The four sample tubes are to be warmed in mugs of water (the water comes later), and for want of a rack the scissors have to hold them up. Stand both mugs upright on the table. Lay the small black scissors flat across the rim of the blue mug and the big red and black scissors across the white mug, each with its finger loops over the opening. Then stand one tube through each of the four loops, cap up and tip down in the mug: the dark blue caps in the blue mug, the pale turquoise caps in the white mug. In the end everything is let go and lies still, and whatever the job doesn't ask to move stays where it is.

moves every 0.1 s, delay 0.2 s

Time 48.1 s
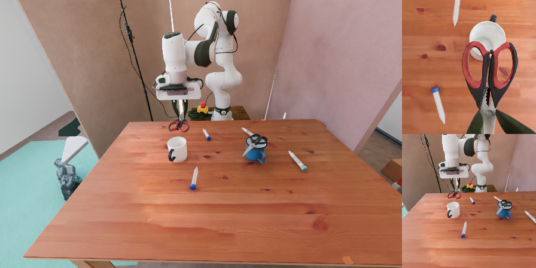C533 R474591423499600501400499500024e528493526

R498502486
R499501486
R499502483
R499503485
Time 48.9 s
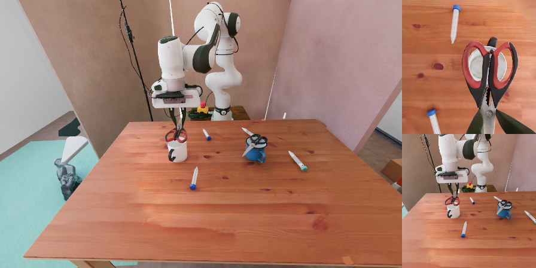C533 R473594409499600501400499500024e528495511

R500501493
R500500493
R500500495
R500500498
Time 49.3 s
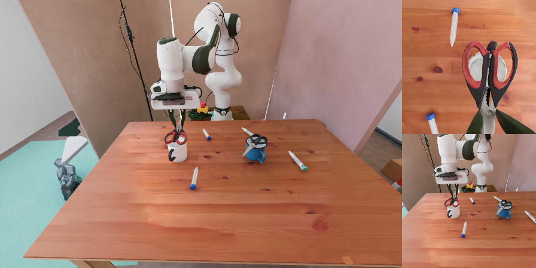C533 R472594406499600501400499500024e528496509

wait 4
R501503501
R501507501500501499490
R501509501
R499509499
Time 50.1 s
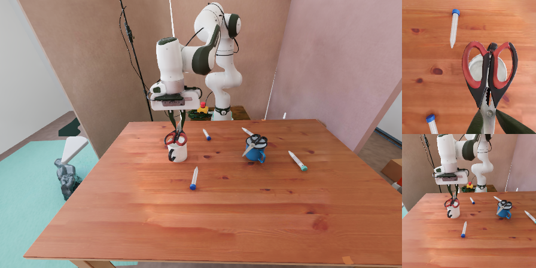C533 R472595406500600501400500500024e528496507

R499508499
R500507500
R499505500
R499504500
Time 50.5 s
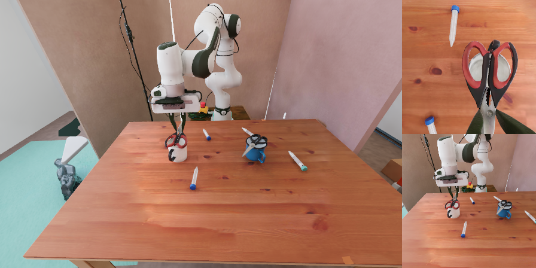C533 R473599406500600501400500501024e528496506

R499503499499501500519
R500502499499501500519
R500502500500500500515
hold
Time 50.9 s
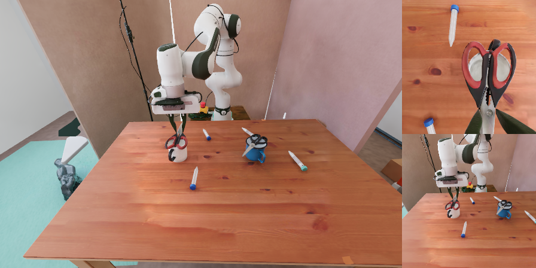C533 R473599406500600500400500501033e527496506

hold
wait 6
R499491500
R499482500
R508482503505499501500
